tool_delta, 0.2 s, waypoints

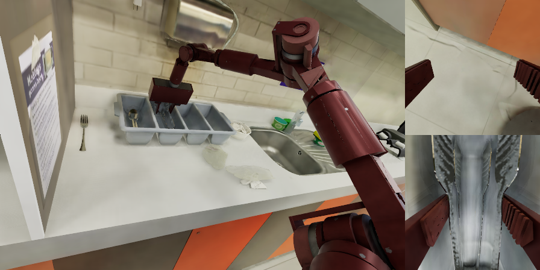R -55 409 790, -12 94 31, 93 0 38, 52. L -491 929 -124, -38 85 37, 70 0 72, 92. Base. Head -49 40. Camera 491, 16 51 84, 95 -30 0

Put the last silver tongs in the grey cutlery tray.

R498497516501501500467 L500500500 B500500500
